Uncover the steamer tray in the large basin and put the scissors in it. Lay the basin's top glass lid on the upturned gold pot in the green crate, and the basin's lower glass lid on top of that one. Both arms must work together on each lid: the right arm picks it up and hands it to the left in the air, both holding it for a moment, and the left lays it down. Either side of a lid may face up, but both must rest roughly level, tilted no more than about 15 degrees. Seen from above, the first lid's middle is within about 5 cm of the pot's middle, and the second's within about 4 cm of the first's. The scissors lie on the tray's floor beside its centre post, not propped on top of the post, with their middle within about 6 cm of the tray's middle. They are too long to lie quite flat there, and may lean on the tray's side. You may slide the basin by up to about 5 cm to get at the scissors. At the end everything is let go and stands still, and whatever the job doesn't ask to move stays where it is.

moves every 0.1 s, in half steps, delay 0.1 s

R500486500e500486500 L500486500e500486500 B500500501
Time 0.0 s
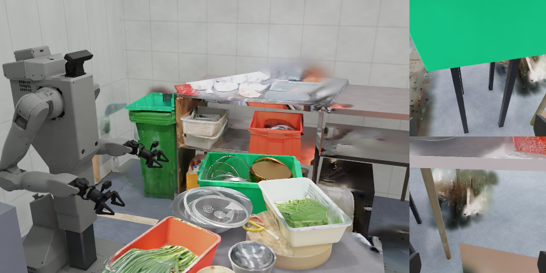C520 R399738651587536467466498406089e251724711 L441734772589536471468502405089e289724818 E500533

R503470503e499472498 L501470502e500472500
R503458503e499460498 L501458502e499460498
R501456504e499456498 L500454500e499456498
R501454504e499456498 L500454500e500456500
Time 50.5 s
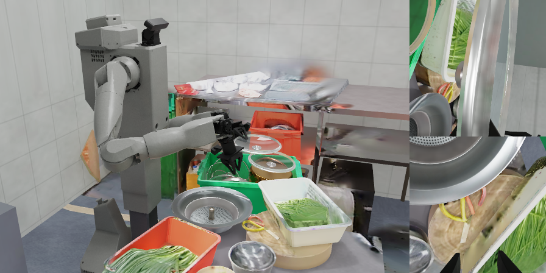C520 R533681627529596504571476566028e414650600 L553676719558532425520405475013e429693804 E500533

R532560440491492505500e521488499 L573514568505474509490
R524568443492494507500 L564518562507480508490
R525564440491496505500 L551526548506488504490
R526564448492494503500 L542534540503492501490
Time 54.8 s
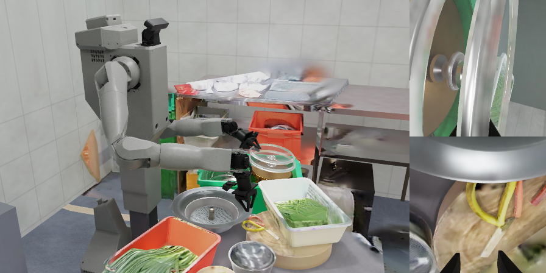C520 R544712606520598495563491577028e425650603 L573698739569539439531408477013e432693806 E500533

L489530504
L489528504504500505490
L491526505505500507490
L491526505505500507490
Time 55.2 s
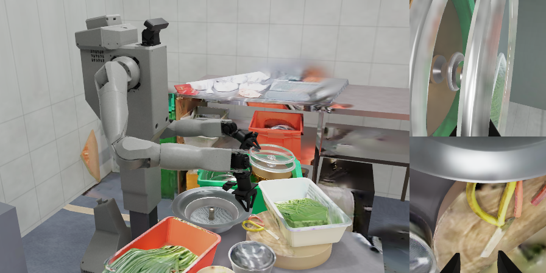C520 R544712606520598495563491577028e425650603 L572699740570537439529407478013e432693806 E500533

L491526505505500507490
L491526503505502507490
L491526505505500507490
L491526503505500507490
L491526505505500507490
L491526505506500506490
L491526505507500508490
L491526503505500509490
L491526503505500507490
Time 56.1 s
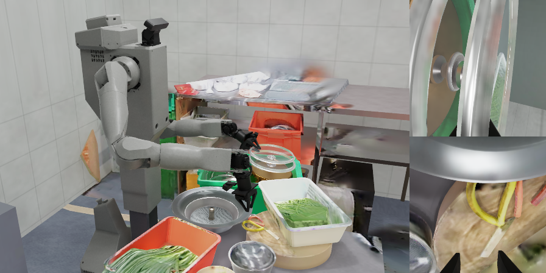C520 R544712606520598495563491577028e425650603 L573699740570537439529407478013e432693806 E500533

L491526503505500507490
L491526505505500507490
R500510500 L489526506505500507514
R502520499 L491526505505500507500
R502546495 L491528505505500507505
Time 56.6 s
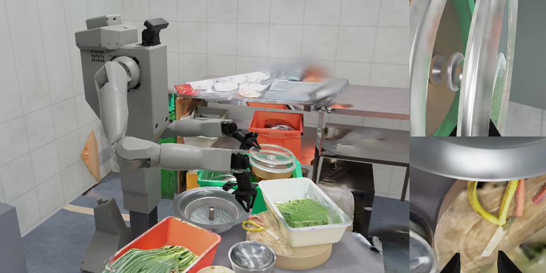C520 R544712605520598495563491577028e425650603 L573698739570536438529407478019e432693806 E500533

R506564498e513502508 L489532506507500508495
R500578500e514502510 L489532506507500508506
R501570496499502503500 L489532506507500508510
R508542493 L489532506507500508507
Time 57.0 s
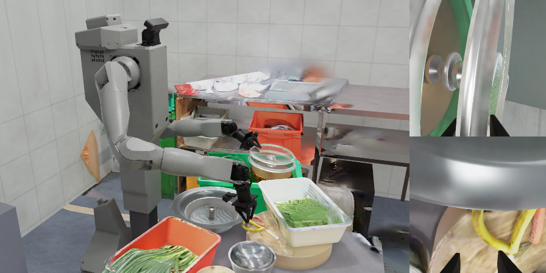C520 R544726604520598495563492577028e427651605 L573698739570535438528406479025e432693806 E500533

R509530501 L489532506507500508500
R506528504 L481528513507500508500
R506528504e513492502 L473524520507500508500
R506524504e514488497 L465512527505500507500
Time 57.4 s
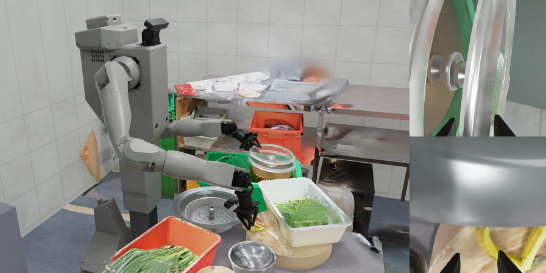C520 R546732603520598494564492576028e429653607 L572698739570536438529407478029e431693806 E500533

R508510497 L461506535505500507500
R511496494501502497471 L458504538506500506500
R506496498499500498471 L458506536506500506500
R501498502500500500485 L449502541505500507500
